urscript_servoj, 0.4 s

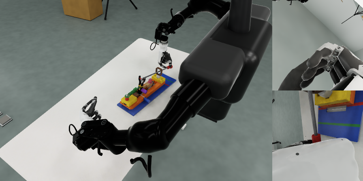R joints 88 -18 -43 59 -32 42 -11, 349 -242 72, -67 22 -71, 71 -6 -70, 16, tips -36 127 219, -31 160 204, -40 120 158, -60 125 150, -80 130 142. L joints -22 57 -45 -58 -5 -45 17, 424 336 208, 44 -84 33, 68 6 -73, 28, tips 36 123 222, 32 167 207, 41 123 159, 61 128 151, 82 134 144. Camera -118 796 841, 43 -62 -65, -82 -57 0
servoj([1.5437, -0.3065, -0.7591, 1.0373, -0.5671, 0.7297, -0.1876]) # right
rq_move(213) # right
set_thumb([-0.036, 0.127, 0.219]) # right
set_index([-0.031, 0.160, 0.204]) # right
set_middle([-0.040, 0.120, 0.158]) # right
set_ring([-0.060, 0.125, 0.150]) # right
set_little([-0.080, 0.130, 0.142]) # right
servoj([-0.3888, 0.9879, -0.7888, -1.0143, -0.0801, -0.7774, 0.2899]) # left
rq_move(179) # left
set_thumb([0.036, 0.123, 0.222]) # left
set_index([0.032, 0.167, 0.207]) # left
set_middle([0.041, 0.123, 0.159]) # left
set_ring([0.061, 0.128, 0.151]) # left
set_little([0.082, 0.134, 0.144]) # left

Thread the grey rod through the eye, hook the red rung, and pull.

servoj([1.5757, -0.2888, -0.8267, 1.0487, -0.5383, 0.7241, -0.2053]) # right
rq_move(255) # right
set_thumb([-0.036, 0.126, 0.219]) # right
set_index([-0.031, 0.159, 0.204]) # right
rq_move(165) # left
set_thumb([0.036, 0.124, 0.222]) # left
